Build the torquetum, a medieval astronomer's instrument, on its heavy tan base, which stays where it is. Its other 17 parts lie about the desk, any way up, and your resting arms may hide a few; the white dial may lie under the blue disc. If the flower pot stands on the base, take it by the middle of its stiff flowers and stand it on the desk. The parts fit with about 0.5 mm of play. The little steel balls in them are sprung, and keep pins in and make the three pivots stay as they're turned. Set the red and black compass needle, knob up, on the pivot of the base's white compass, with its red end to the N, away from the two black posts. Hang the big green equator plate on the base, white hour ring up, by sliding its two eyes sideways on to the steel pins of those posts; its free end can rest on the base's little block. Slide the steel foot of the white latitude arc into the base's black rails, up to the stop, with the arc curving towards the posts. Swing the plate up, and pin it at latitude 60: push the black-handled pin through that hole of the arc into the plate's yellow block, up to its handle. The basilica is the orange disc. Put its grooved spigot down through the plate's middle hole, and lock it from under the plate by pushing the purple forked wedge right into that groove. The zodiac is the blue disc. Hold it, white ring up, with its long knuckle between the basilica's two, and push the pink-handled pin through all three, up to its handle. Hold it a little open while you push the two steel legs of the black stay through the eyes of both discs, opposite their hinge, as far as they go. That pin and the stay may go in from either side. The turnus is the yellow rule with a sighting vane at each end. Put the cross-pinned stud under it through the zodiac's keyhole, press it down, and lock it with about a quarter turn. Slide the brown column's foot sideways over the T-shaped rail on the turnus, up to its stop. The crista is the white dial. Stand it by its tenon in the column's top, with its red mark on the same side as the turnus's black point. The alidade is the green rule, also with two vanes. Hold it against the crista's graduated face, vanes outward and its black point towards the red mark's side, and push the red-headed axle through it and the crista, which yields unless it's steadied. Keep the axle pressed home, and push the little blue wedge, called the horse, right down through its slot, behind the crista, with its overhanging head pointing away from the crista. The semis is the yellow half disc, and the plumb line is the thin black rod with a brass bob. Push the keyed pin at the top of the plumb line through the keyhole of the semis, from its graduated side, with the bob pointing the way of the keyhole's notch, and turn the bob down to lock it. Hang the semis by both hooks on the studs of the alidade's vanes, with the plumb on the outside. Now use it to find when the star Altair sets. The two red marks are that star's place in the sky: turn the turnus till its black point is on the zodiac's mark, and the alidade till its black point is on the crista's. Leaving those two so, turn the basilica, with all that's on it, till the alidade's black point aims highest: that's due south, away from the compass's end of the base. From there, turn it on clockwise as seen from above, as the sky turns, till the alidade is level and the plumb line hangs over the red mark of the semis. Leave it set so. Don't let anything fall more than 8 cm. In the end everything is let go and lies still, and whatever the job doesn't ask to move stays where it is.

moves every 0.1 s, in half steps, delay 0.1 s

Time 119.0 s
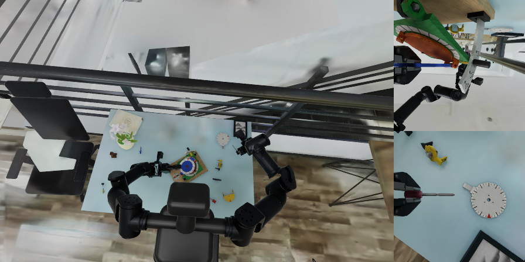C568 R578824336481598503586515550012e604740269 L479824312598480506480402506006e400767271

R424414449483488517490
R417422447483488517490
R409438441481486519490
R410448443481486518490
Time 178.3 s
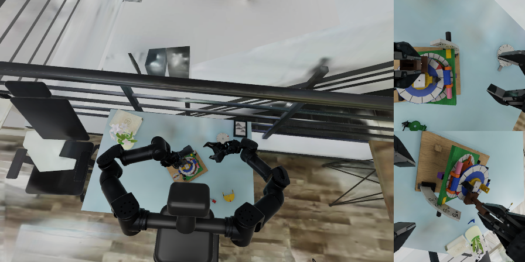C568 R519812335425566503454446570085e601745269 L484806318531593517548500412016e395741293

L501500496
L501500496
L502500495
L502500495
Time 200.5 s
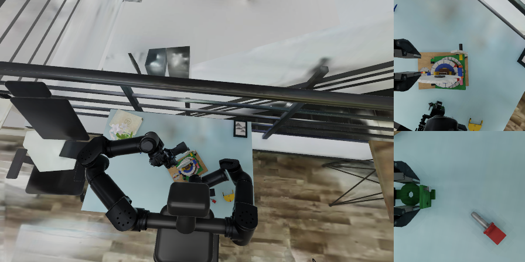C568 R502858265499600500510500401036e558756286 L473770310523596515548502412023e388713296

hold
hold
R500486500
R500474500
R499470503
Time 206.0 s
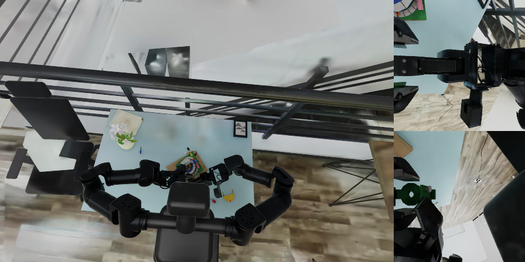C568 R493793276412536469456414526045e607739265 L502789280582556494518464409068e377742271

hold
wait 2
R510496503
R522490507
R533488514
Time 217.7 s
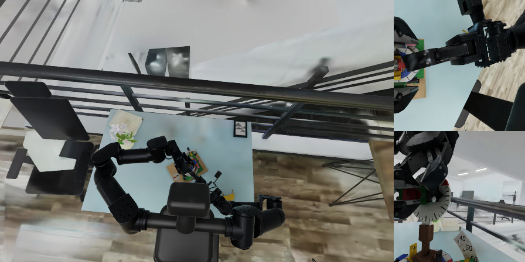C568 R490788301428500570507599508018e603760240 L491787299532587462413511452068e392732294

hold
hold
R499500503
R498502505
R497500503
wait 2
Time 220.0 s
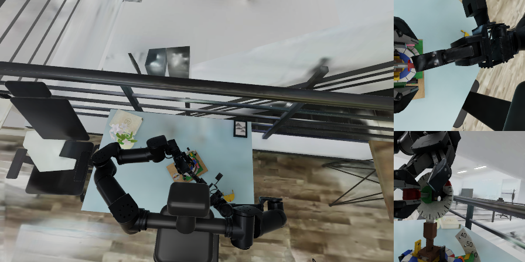C568 R491788298430502571510599506018e604759238 L491786299533585460413512452068e391732294

L493500505
R498500501 L495502504
R497500503 L497500503
R498500505
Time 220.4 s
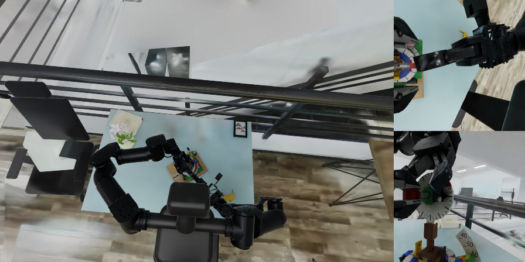C568 R491787298430503571510599506018e604759238 L490786300534584459413512452068e391732294

R496502508
R496500508
R496500508
R496500508
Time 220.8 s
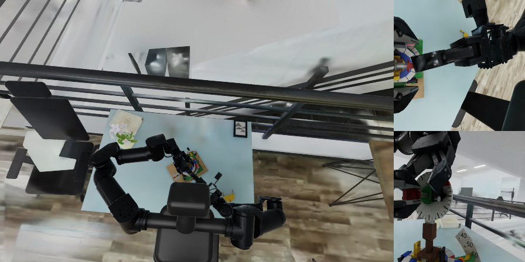C568 R490788299430503571510599506018e604760239 L490786300534584459413511452068e391732294

R496500508
R496500508
R496500508
R496500508
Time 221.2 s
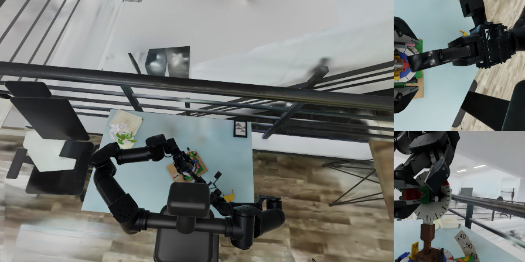C568 R489788301430503571510599506018e603760239 L490786300534584459413511452068e391732294

R496500508
R496500508
R496500508
R498500505
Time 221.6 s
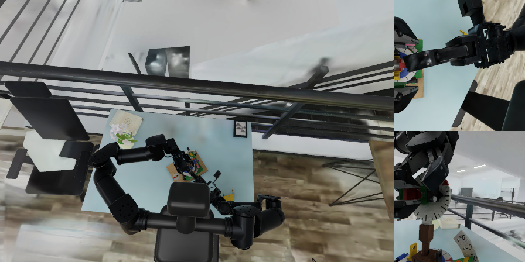C568 R489788302430503571510599506018e603760240 L490786300534584459413511452068e391732294

hold
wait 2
R498500505
R496500506
R498500505
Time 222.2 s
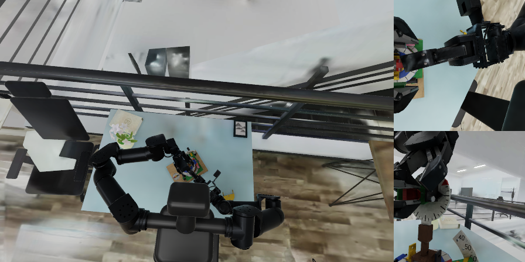C568 R488788303430503571510599506018e602761241 L490786300534584459413511452068e391732294

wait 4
R504500494
R507500489
R507500485
R509500484
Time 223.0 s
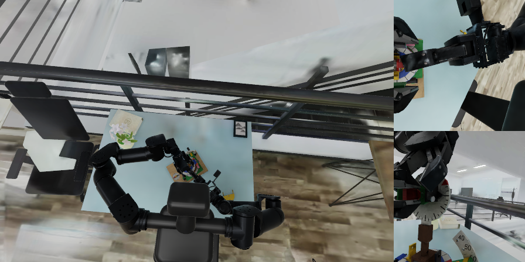C568 R489788302430503571510599506018e602760240 L490786300534584459413511452068e391732294

R508500482
R508500482
R505502490
R502502495
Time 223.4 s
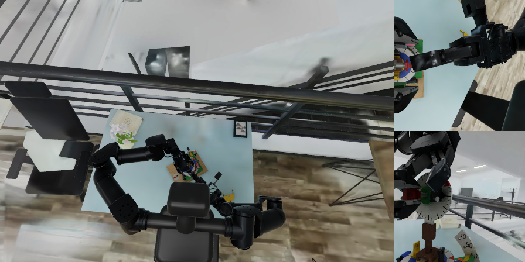C568 R490788300430503571510599506018e604760239 L490786300534584459413511452068e391732294

hold
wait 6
R501498497497500499490 L496500501498502501490
R501496496497502497490 L495500504497506499490
R499498496 L497502503
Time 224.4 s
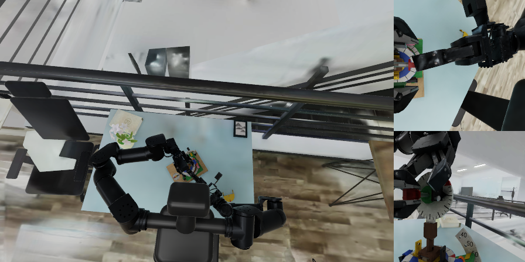C568 R490788299430504571511599505018e604759238 L490786300534584458413511453068e391732294

hold
R496500501
R496500506
R496500508
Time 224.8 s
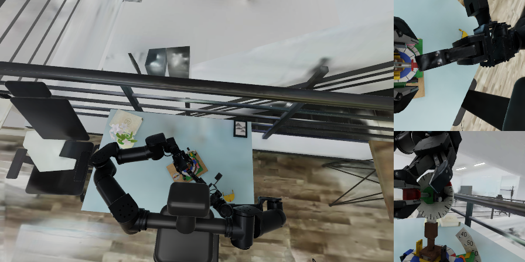C568 R490788299430505572511599504018e604759238 L489786300534584457412511454068e391732294

R497500510
R494500508
R494498508
R494498508
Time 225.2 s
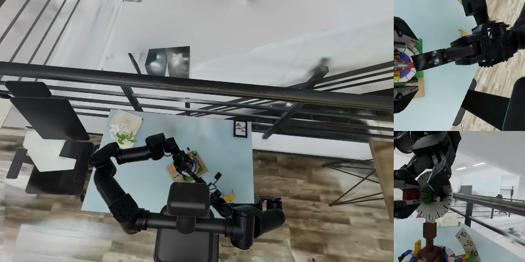C568 R490788300430505572511599504018e603760239 L490786300534584457412511454068e391733294

R495500510
R495500510
R495498510
R495498510
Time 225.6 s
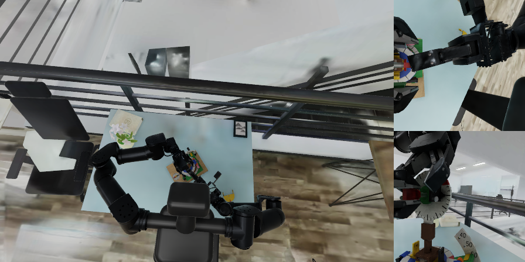C568 R489788301430505572511599504018e603760240 L489786300533584457412511454068e391733294

R495500510
R494500508
R494500508
R496498508
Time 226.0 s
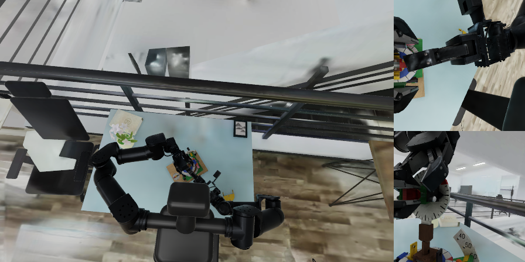C568 R488788302430505572511599504018e602761240 L489786300533584457412511454068e391733294

R498498505
hold
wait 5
R497500503
R494500508
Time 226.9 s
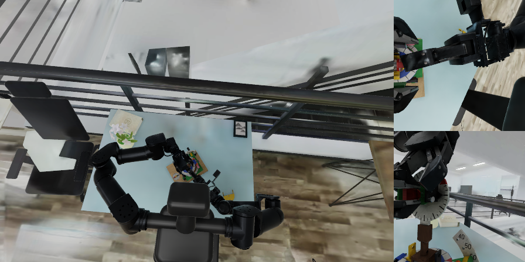C568 R488788303430505572511599504018e602761241 L489786300533584457412511454068e391733294

R493500511498502501490
R493500509
R496500506 L500500500500500500514
L500500500500500500512
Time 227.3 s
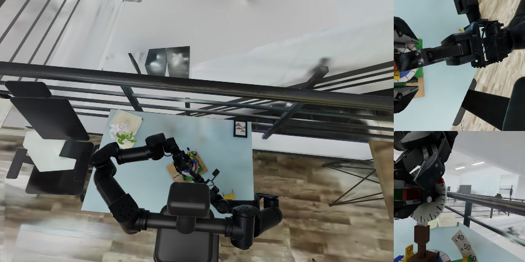C568 R487788305431505572511599503018e600762242 L489786300533584457412511454068e391733294

L500500500500500500511
hold
hold
hold
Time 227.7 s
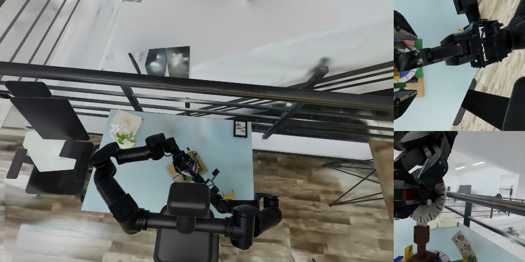C568 R487788305431505572511599503018e600762242 L489786300533584457412511454078e391733294

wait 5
R497500503
R494500508497500499490
R496500508
R499498504
hold
hold
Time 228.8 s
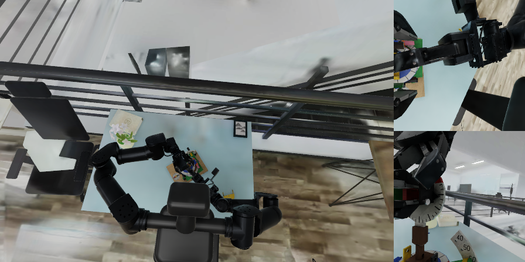C568 R486788306431506572512599502018e600762243 L489786300533584457412511454078e391733294

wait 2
L496486506
L490474514
L487466522
L485466522
L478452527507494502500
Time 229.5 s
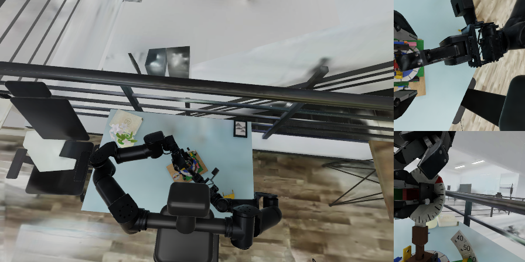C568 R486788306431507572512599502018e600762243 L488782302533584456412511454078e390730294

L473438531512490504500
L435456543533480516490
L402482552553470523490
L385522546556476527483
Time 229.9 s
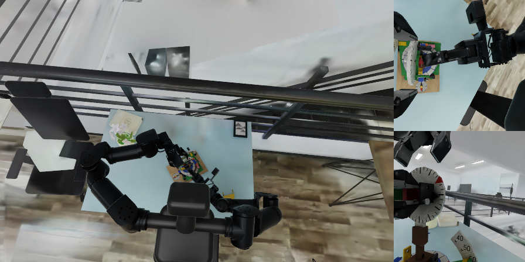C568 R486788306431506572512599502018e600762243 L478774310530592475416513447074e384724290

L387552534552486526488
L391576526543494525483
L393586521537500525489e458514430
L396594518532506525484e466516434
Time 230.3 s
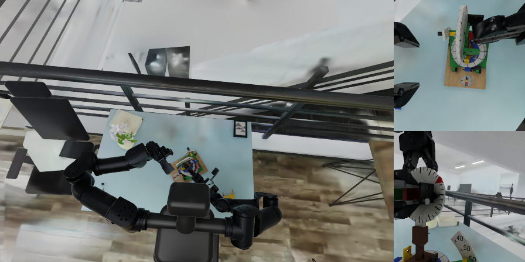C568 R486788306431507572512599502018e600762243 L456784320514598515418520446055e372720276

L399600515528510524489
L398602517523514524486
L399602519521516522491
L399604521516518520491
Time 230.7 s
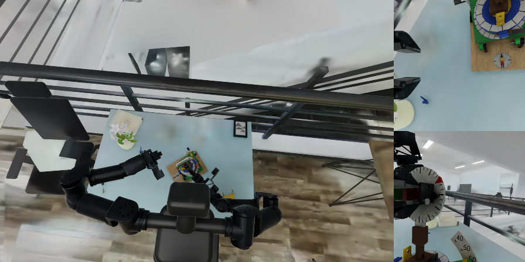C568 R486788306431507572512599502018e600762243 L437802327501593537410517459039e367723266

L401604521513518519494
L399602526511518519500
L401604525509520518500
L405602530505520515500
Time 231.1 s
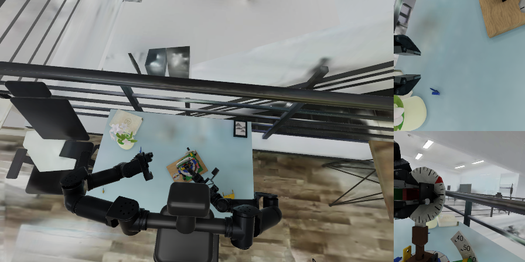C568 R486788306431507572512599502018e600762243 L418821333497588548404510475032e366724262

L406600529503520514500
L417586530502516512500
L430574525501510508500
L454552519499506504500e512528509
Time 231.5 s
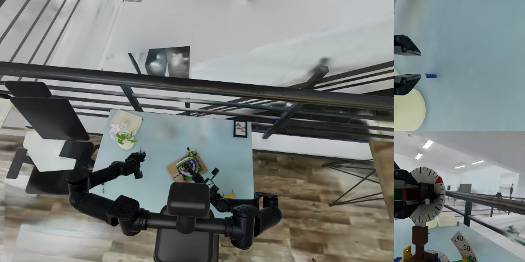C568 R486788306431507572512599502018e600762243 L402839340497586551401503488032e368729265

L466536512499504504500e510522503
L484516508
L494506502
hold
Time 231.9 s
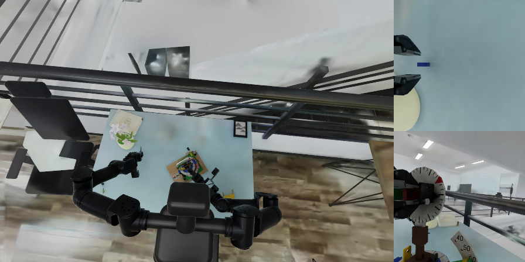C568 R486788306431507572512599502018e600762243 L396845342496586551400501491032e370733267

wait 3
L500512511
L500526517498498501500
L501534521
L501538521
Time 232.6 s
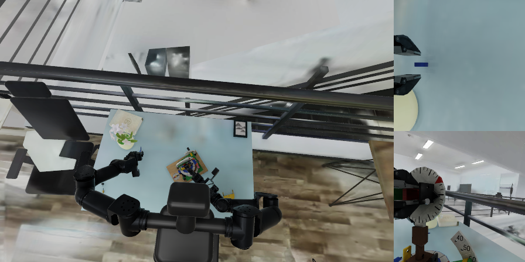C568 R486788306431507572512599502018e600762243 L396848344496586551400500491032e372735269

L497532516
L497526510
L497514503498500501468
L500506500497500499468
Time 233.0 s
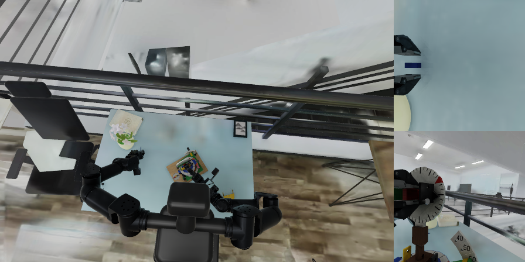C568 R486788306431507572512599502018e600762243 L396854348495586551400500490026e375739272

L499502498497500499479
L498500501500500500492
L500500500500500500492
L499500498500500500492
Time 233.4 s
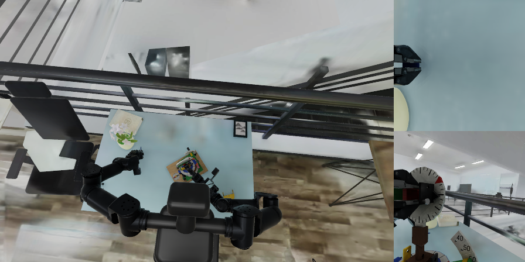C568 R486788306431507572512599502018e600762243 L396854348496587550400501491008e376739272

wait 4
L499486498
L497472499
L503450501493498498492
L510432503485496495492
L536404506475496490492
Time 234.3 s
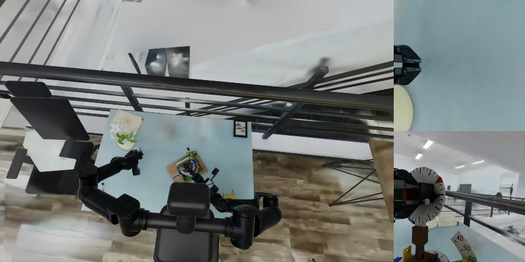C568 R486788306431507572512599502018e600762243 L397849345496589545401501490008e373735271

L556390501466496487492
L576382505464496483492
L578384504464494483492
L585392501465494485492
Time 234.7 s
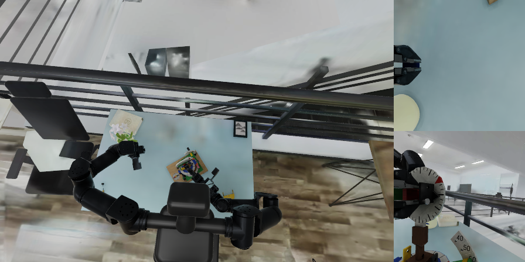C568 R486788306431507572512599502018e600762243 L408829342504598519401507484008e372727275

L587396499463496486492
L589402494462496484492
L588404492462496484492e538502546
L589408487461496486492e539506543
